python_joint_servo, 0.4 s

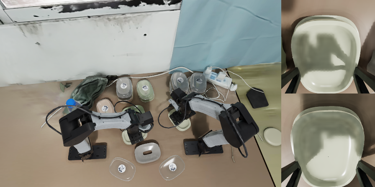R joints 30 82 37 -47 0 1, 166 -213 21, -2 -1 -100, 49 -87 0, 88. L joints -70 96 52 -46 0 0, 92 62 22, 0 1 -100, -94 -35 0, 87. Camera -151 24 973, 46 -1 -89, -4 -100 -1
right.servo_j([0.525, 1.429, 0.649, -0.816, -0.002, 0.021])
right.gripper.move(0.088)
left.servo_j([-1.223, 1.684, 0.907, -0.803, -0.005, -0.002])
left.gripper.move(0.087)

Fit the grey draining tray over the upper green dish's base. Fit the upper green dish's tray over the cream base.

right.servo_j([0.529, 1.404, 0.646, -0.818, 0.000, 0.025])
right.gripper.move(0.098)
left.servo_j([-1.225, 1.667, 0.908, -0.806, -0.007, -0.003])
left.gripper.move(0.098)
